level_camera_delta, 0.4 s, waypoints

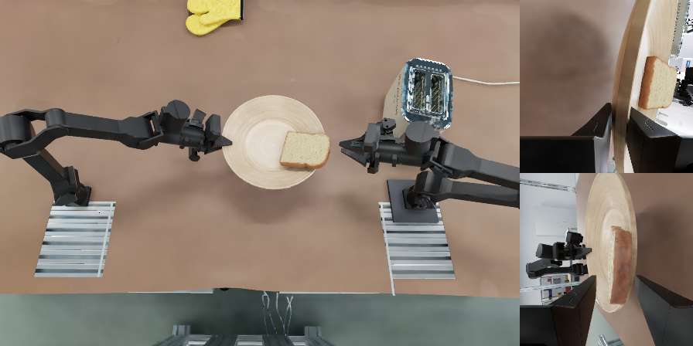R 244 750 366, -89 36 29, 37 93 -3, 35. L -80 812 405, 87 49 7, 48 -87 4, 6. Camera 946, 2 93 36, 100 -2 0

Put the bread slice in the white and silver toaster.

R498504489495498503501 L500500500500500500494
